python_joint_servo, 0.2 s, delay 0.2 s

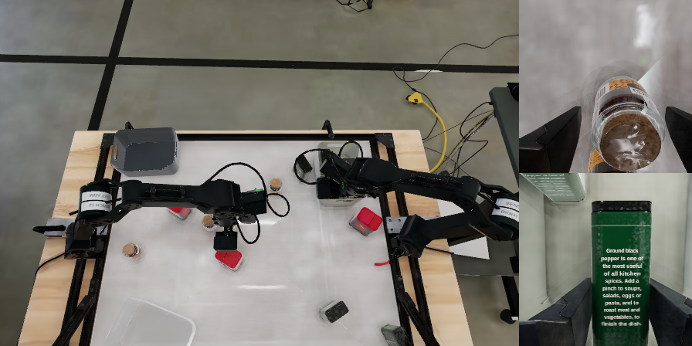R joints -33 79 42 -45 13 54, 160 -284 47, 26 0 -97, 3 -100 1, 32. L joints 8 124 94 -61 0 9, 60 61 35, 0 1 -100, -100 0 0, 57. Camera -162 -17 931, 40 -2 -92, -1 -100 2
right.servo_j([-0.581, 1.380, 0.736, -0.785, 0.229, 0.936])
right.gripper.move(0.032)
left.servo_j([0.144, 2.161, 1.635, -1.070, -0.004, 0.149])
left.gripper.move(0.057)

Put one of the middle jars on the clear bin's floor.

right.servo_j([-0.582, 1.385, 0.727, -0.771, 0.228, 0.936])
right.gripper.move(0.047)
left.servo_j([0.143, 2.161, 1.628, -1.059, -0.004, 0.148])
left.gripper.move(0.030)
